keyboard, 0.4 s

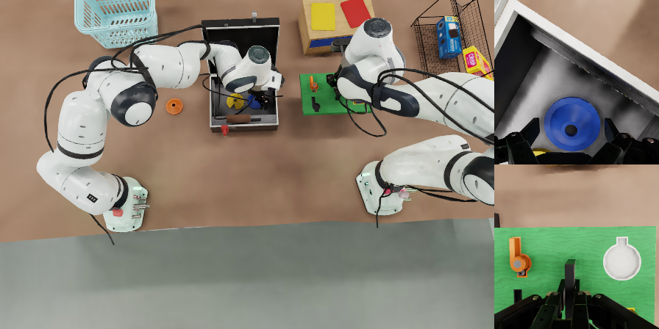R 334 1025 500, 0 100 0, 100 0 4, 13. L 29 1202 531, 0 100 0, 57 0 -82, 89. Camera 1217, -1 98 20, 100 1 0

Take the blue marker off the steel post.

R> x13 L> x1
